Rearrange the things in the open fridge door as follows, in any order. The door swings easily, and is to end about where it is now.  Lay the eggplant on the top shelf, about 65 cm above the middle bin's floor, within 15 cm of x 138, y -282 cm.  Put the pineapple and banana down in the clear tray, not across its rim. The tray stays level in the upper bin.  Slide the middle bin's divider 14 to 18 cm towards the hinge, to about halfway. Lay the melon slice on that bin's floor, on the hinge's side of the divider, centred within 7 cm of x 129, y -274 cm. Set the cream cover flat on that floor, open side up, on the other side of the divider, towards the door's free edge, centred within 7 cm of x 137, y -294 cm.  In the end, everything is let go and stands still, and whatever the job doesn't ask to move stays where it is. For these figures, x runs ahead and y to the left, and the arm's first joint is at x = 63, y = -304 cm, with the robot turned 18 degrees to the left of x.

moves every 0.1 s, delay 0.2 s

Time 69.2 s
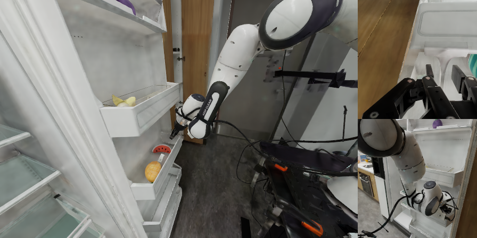C527 R484614408459585532460514410032e570482343

hold
R499500493
R497500487
R494500477499499500500
R493500469498499500500
R492499462498498501500
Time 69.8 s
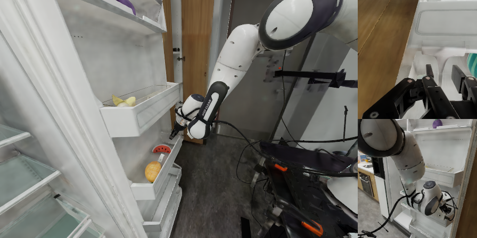C527 R482614406458585531460514409032e569482342

R492498457497498501500
R492497452497498501500
R492496450497498501500
R496496460
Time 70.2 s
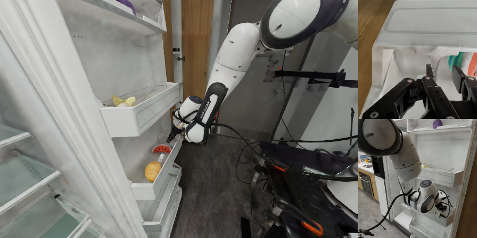C527 R478615397458586529462512408032e567482338

R498496464
R499496469498500501500
R500496471
R502496476
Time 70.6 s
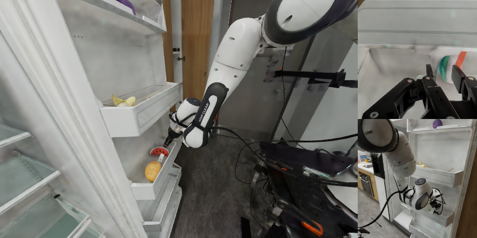C527 R475615386457586526463510408032e565481334

R503496478498500501500
R504496481
R504496483
R504496483
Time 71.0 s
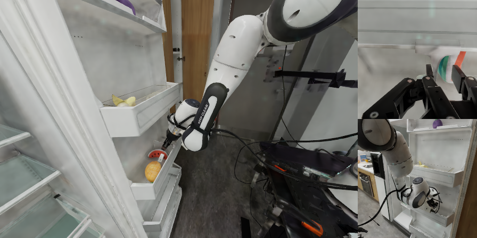C527 R474615382457587525464509407032e564480332

R504495482
R503495481
R504494483499500501500
R505494486
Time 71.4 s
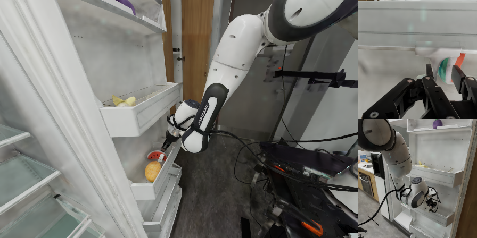C527 R473615379456587524464508407032e563480331

R506494490
R507494492
R507494492
R507494492
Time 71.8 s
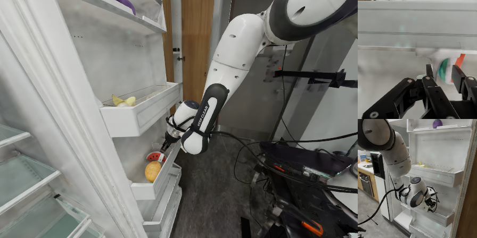C527 R472615378456587524465508407032e563480330

R506493493
R504494495
R502495497
R500497499
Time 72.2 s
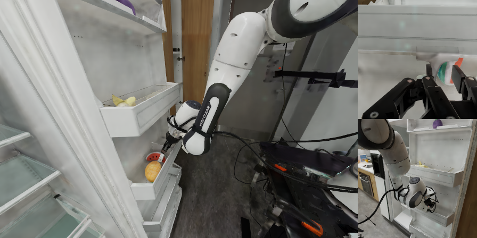C527 R474614376456587524465507407032e564478330

R499498501
R498500502
R498501502
R498501502
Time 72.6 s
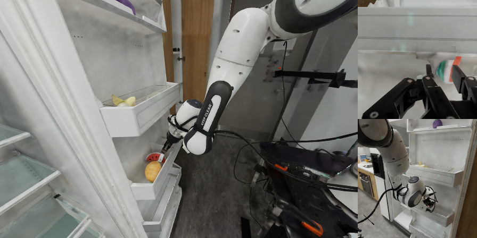C527 R475614375456587523464507407032e564477329

R498501502
R498501502
R498501502
R498501502
R498501502
R507491501500501501500
R515480501
R526466500500502501500
R537454498500502501500
